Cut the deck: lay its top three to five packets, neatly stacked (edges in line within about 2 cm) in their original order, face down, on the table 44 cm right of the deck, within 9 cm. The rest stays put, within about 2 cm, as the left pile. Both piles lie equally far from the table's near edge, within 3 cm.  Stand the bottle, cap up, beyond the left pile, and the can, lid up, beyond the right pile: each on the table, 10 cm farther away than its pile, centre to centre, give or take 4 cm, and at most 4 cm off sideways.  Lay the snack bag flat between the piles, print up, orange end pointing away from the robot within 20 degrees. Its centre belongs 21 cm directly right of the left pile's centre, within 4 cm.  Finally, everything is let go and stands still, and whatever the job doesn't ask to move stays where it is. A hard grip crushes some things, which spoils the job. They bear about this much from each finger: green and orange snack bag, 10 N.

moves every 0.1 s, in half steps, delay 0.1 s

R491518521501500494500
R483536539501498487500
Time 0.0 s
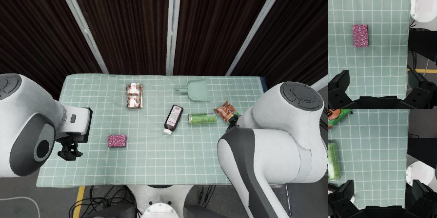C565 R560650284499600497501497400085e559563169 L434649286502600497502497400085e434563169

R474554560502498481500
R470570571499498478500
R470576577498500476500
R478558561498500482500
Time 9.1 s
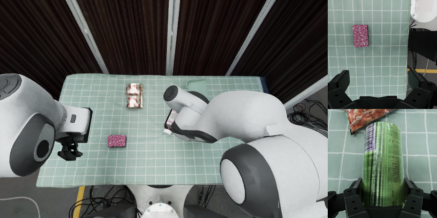C565 R551717334549587503506500400056e553577258 L434649286502600497502497400085e434563169

R501446498501502506490
R503422497503506520490
R505402497506510533490
R509398496509512545490
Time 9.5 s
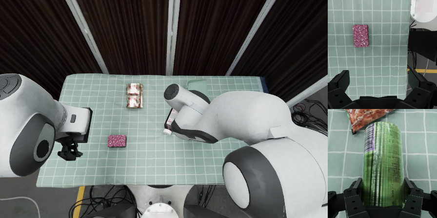C565 R549714334546589503505501400056e555575256 L434649286502600497502497400085e434563169

R513402493510512549490
R514418488510512551490 L521512511501492498500
R511434487510512551490 L542522521503482497500
R507448488511510547490 L568534533505474495500
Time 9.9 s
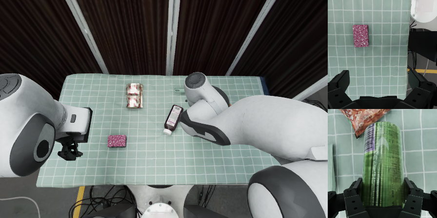C565 R550703335523597504497505400056e560567246 L435649287502600498504498400085e435563170

R506456490510508543490 L584548539504468493500
R504460493511508536490 L586554539502468493500
R503462497511508534490 L588556540502468491500
R504462499511508534490 L589556542502466491500
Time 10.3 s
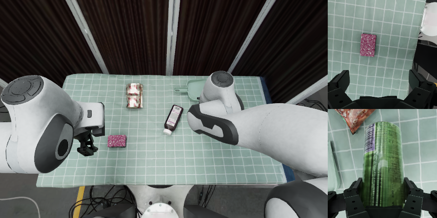C565 R551699334501600507490507401056e563564240 L445653292504600502517501401085e436561174

R504462501512508534490 L589556542504464491500
R507464502512508532490 L589556542504464491500
R509464502512508532490 L591556542504464491500
R507466504512508532490 L591556542504464491500
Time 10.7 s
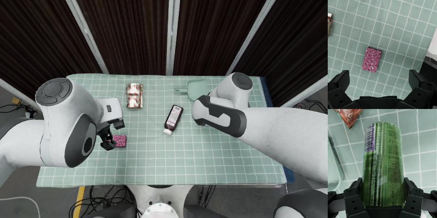C565 R551696334484598510484507402056e565563237 L456659298507600506533503406085e437559181

R507468504514508532490 L591556542504464491500
R507468504512508532490 L591556544503464489500
R505470503512508532490 L591554544502464489500
R504470501511508534490 L594552547502464489500
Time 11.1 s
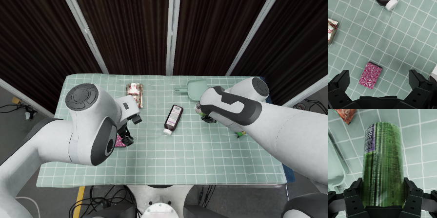C565 R552694334469594515477508403056e567562235 L468666303509599511549505413085e439557189

R502470501511508534490 L596552548502464489500
R501468504511506534490 L596552548503464489500
R499470506511506536490 L594554549503464487500
R498472509511508538490 L592554549503464489500
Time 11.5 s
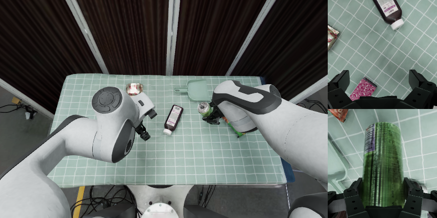C565 R553693333455587519472507404056e569562235 L480672308511598515563505422085e442556200

R497474513513508538490 L589554550502464489500
R498482517513508538490 L585558553502464491500
R496488517513508538490 L583562554504464491500
R495494520513508538490 L579564555504466491500
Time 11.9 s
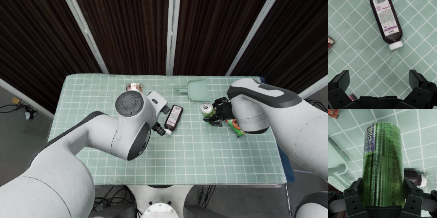C565 R554692332443578524467505406056e572562234 L493678314512597520575504435085e444556212

R495498522514508540490 L576570549503466489500
R498498525513508538490 L571568544502468489500
R499496529513508536490 L563564540502472489500
R500492533514508532490 L556558534500476490500
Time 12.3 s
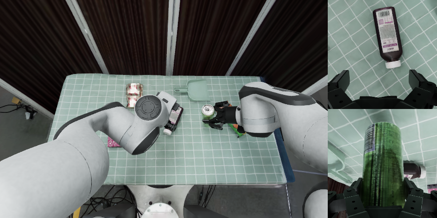C565 R553694330432568528463501407056e577564237 L502686319511596525585504448085e445559226

R500488535512508524490 L544544526500482492500
R502490534512506522490 L536540522501486494500
R502490533511506520490 L531534519501488494500
R502490533513506519490 L527532516501490496500
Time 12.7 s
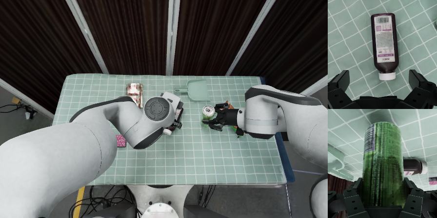C565 R553696331427561531461499408056e581567239 L507691322511596526589502455085e446562234

R504492532513506518490 L524530515501490496500
R503492530513506518490 L524528513501492496500
R505492530512506516490 L524528513501492496500
R505492530512506516490 L522528513501492496500
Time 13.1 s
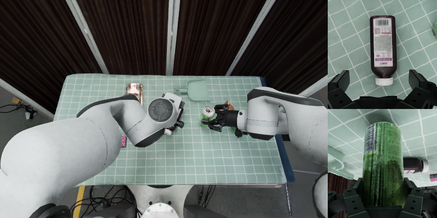C565 R553697331424557532460498409056e584568240 L509694323511596527591501459085e447563238

R506490532510506516490 L519526512501494496500
R506486532510504514490 L517522510
R506484532511504510490 L513518509
R506482532510504508490 L510514508
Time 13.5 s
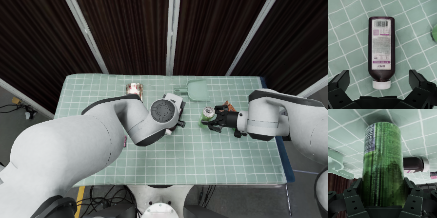C565 R553699331423554533459497409056e586570242 L511695324511595527592500462085e448564240

R505480530510504508490 L510512508
R505480528510504508490 L510512506
R505480528510504508490 L510512506
R505480528510504508490 L510512506
R505480528510504508490 L510512506
R505480528510504508490 L510512506
R506484523508504506490 L510512506
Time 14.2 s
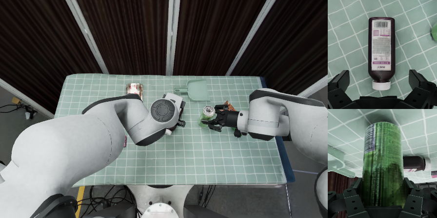C565 R553698332422553534459498409056e586570242 L511696324511595528592500462085e448565240

R504492516505502505490 L509512504
R502498508 L507510502
L505506503
hold
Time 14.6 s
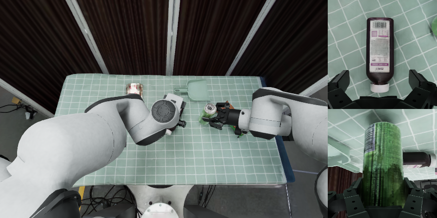C565 R554696335422550537458500409056e587570242 L512697324512595528593499462085e449565242

hold
hold
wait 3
R498506500 L501524506
R498510500 L505548513
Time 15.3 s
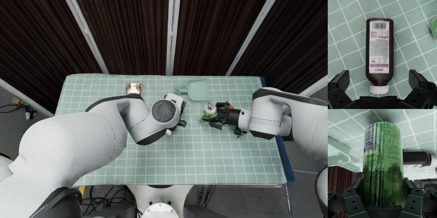C565 R554696335421549537458500409056e587571242 L512697325512595528593499462085e449566243

R498514500 L511572518
R500514500 L513582521
R500514500 L516580523498502500500
R500512502 L516568523
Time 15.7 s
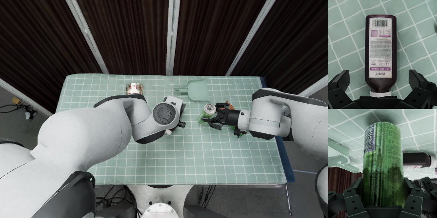C565 R553697335421549537458500409056e588571243 L512706326512595528592500462085e452570248

R500508502 L513544521
R500508502 L511532520
R499508502 L509524518
R499508502 L508520515
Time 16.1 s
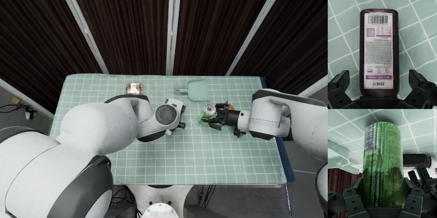C565 R554698335421548537458500409056e588572244 L514714328511596527592500461085e455575254

R499510502 L507520513
R500510502 L507518511
R500510502 L507518511
R500510502 L507518513
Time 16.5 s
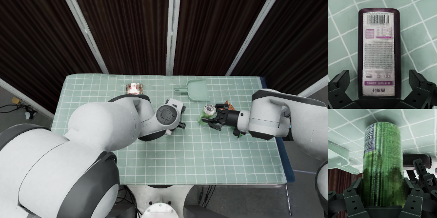C565 R553699335420548537458499409056e589573244 L514717329511596527592500461085e457577256

R500510500 L505514511
R500508500 L504510509
R500508500 L504504507
R500506502 L504500507
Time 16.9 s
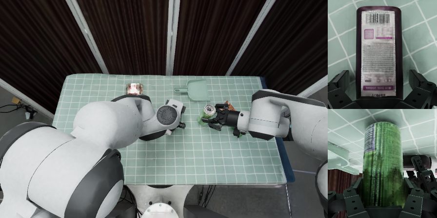C565 R554699335420548537458499409056e589573244 L514719330511596527592500461085e458579257

R499506502 L504496507
R499506502 L503496505
R499506502 L503496505
R498506500 L503498503
R498506500 L503498503
R498506500 L503498503
R500506500 L503498503
R500506502 L501498504
R500506502 L501498504
R500504500
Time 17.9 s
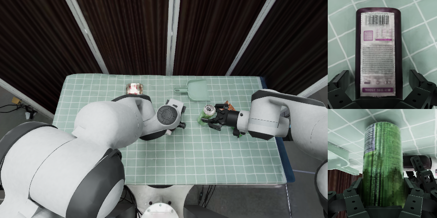C565 R553700335421548537458500409056e589573244 L515719331511595528592500461085e459579257

hold
hold
hold
hold
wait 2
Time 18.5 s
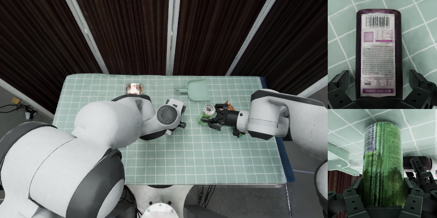C565 R553700335421549537458500409056e589573245 L515719331512595528592500461085e459579257

hold
hold
hold
R502500500500500500530 L500500500500500500460
R502500500500500500530 L500500500500500500460
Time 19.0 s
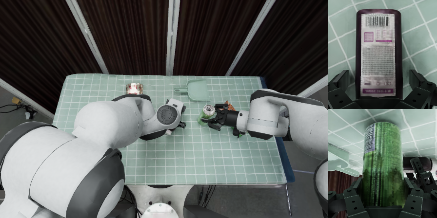C565 R553700335421549537458500409056e589573245 L515719331512595528592500461084e459579257

R500500500500500500530 L500500500500500500460
R500500498500500500522 L500500500500500500460
R499502496498500500513 L500500500500500500460
R499502496498500500505 L500500500500500500460
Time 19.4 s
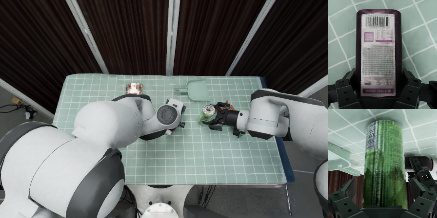C565 R554700335421549537457500410082e589573245 L515719331512595528592500461060e459579257

R499502496 L500500500500500500460
R499502496 L500500500500500500460
R499502496
R499502496
R499502496
R499502496
R499502496
R506496492 L498476500498502500490
R516492488 L496452499497502503490
R530482480 L485432499489510515490
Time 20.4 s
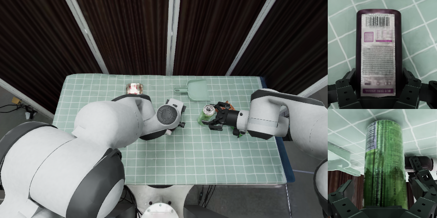C565 R554700335421549537457500410085e589573244 L515719331512595528592500461060e458579257

R543470473 L473412500484518527490
R562456466498498499500 L461408501481524533490
R577448461497498497500 L456410498479526534490
R571450460495498495500 L459428492480522528490
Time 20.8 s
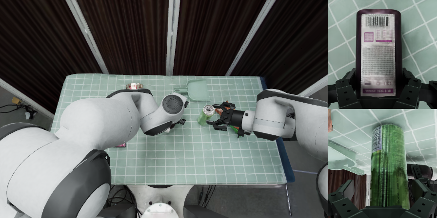C565 R560697335422549539456500410085e588571242 L512712332502598521589507456060e454576256

R571456470486506485500 L452440487477524530490
R568464481477512475500 L443448487475526533490
R564474499470516468500 L433450488472528536490
R563484511466520461500 L428448491470528536490
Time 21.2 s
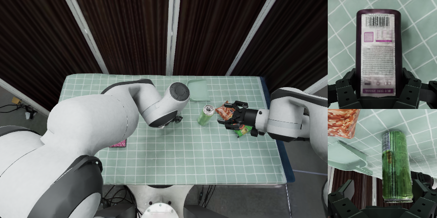C565 R572692334427556540451498413085e586568237 L505706333488598512582517446060e452574253

R548496527465522459500 L423446490468528537490
R537506540467524459500 L420446491468530537490
R522520554467524459500 L418450491468530537490
R514530565468524461500 L412454495468530537490
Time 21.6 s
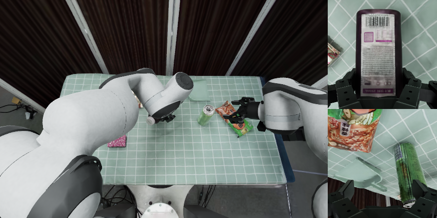C565 R579691338445575536440494420085e579565236 L494701333470595502571524434060e452574253

R507538572468524461500 L407458498468530539490
R507546581468526462500 L403460501466530539490
R507552587468526462500 L404464503467530541490
R510556590468526462500 L406464502467530541490
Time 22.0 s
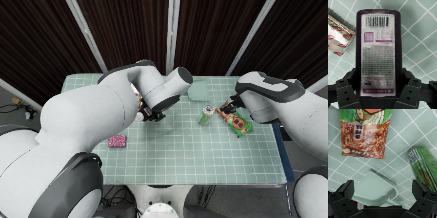C565 R579694347466590527429494430085e575567242 L480697333453588495557526422060e452575255

R512558592471526464500 L408466502467530541490
R512558592473526463500 L412466501467530541490
R515546568479518474500 L414466501467530541490
R515534544486510485500 L416466502467530541490
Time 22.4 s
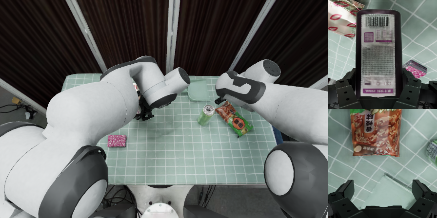C565 R578700358485597517420498440085e570573253 L466695334436576491541525412060e453577257

R520520522492504492500 L420472501467530543490
R525512508495502495500 L424474500465530543490
R523506503495502495500 L432482498465528543490
R516506500495500497500 L440484498467526541490
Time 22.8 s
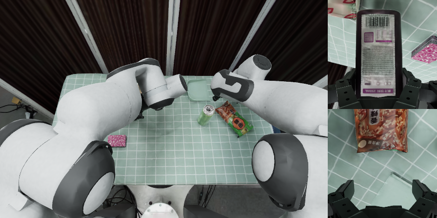C565 R578703362489598515418500443085e569577257 L454694335421561493524520405060e455580260

R512506499495500497500 L456482498473520531490
R510506500495498497500 L465484498475518531490
R510506500495498497500 L469480499475516531490
R510506500495498497500 L471478499477516530490
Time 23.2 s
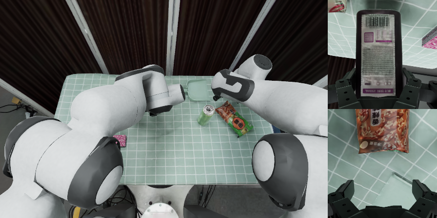C565 R579703362490598515418500443085e569577257 L447696335412548496511513401060e457584263

R510506500495498497500 L479478499479512524490
R510506500495498497500 L483480498482508521490
R509506502 L485480498484506518490
R507506502 L483480498484506518490
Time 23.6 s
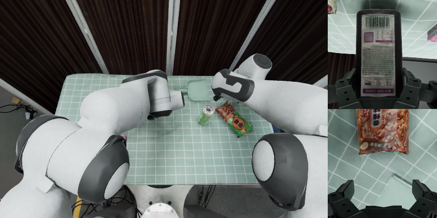C565 R579703362490599513418500443085e569577258 L445698335408540499504508400060e459587265

R504506501 L483482498484508518490
R504504501 L485482498484506518490
R504502499 L489478497487504515490
L493474496489502513490
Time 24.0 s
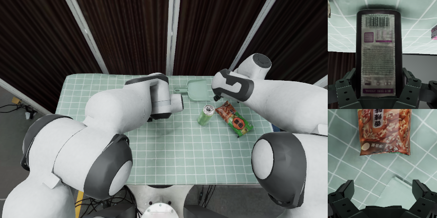C565 R579703362491599513418500442085e569577258 L443700335406535501501505400060e460589266

L495474495490500509490
L493474496490500509490
L493474496490500509490
L493474496490500509490
L495474495490500509490
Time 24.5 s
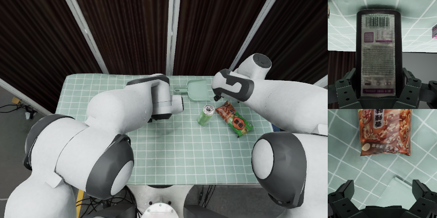C565 R580703362491599513418500442085e569577258 L443700336406534501500504400060e461590266

L495474495492500508490
L495478497493500506490
L497478497493500506490
L497478497493500506490
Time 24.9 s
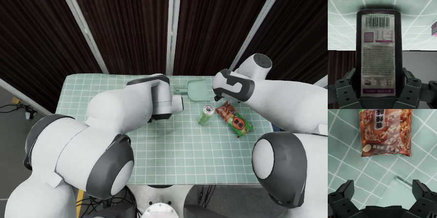C565 R580703362491599512418500443085e569577258 L443699335406533501500502400060e461590266

L497478497495500505490
L497478497495500505490
L497478497495500505490
L497478497495500505490
L497478497495500505490
L497478497495500505490
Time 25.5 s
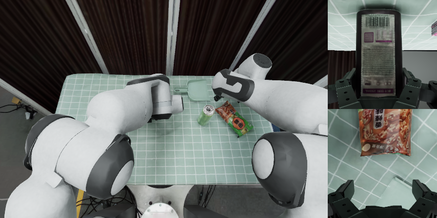C565 R580703362491599512418500442085e569577258 L443699335405533501500502400060e461590266

L498482499495500505490
L500486498
L500490498
L500494498
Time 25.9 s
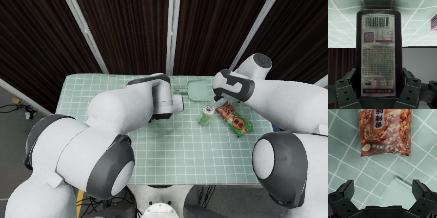C565 R580703362491599512418499443085e569577258 L443697335405531500500500400060e461590266

L500496498
L500496498
L500496498
L500496498
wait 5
R497526503500500500475 L500502500
R495552503500498498475 L500508500
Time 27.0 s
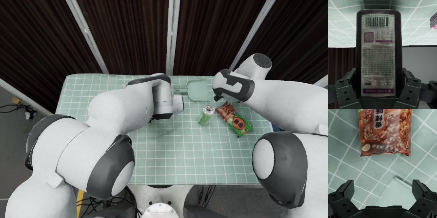C565 R580704362491599512418499443083e569578259 L442697335405530500500500400060e461590266

R493576506500498498478 L500512500
R492592510501498498487 L500518500
R495578512 L500524500
R495560514 L500528500
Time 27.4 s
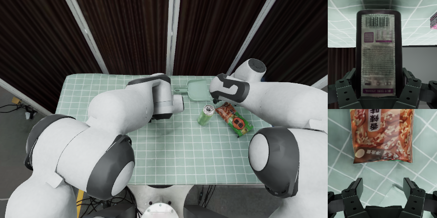C565 R579713361490599510418498442060e570581262 L442697335405530500500499400060e461590266

R498536515 L500528500
R499520515505498497500 L500524502
R505506505505498497500 L501522504
R511498495505498497500 L501518504
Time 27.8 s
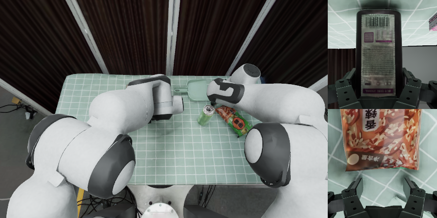C565 R578720362490599510418498442060e571585266 L442698334405530500500499400060e461590266

R527492477 L501518506
R541488457503500497500 L501518506
R559488440503510497500 L501518506
R571484429503516497500 L501518506
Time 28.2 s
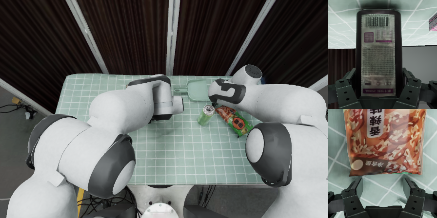C565 R581720360491599510418498443060e572585265 L442698334405530500500498400060e461591266

R574482422506526499500 L501518506
R573480420506532499500 L501516504
R566480418504538499500 L501514504
R563478414504540499500 L501510504
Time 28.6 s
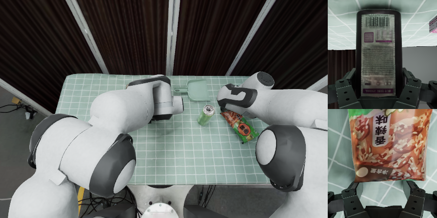C565 R593720352493599511412499453060e575582262 L442699335405530500500498400060e461591267

R557480412504542499500 L501506504
R554480409506542499500 L500506502
R551482405506542499500 L500506502
R548482402504542499500 L500506502
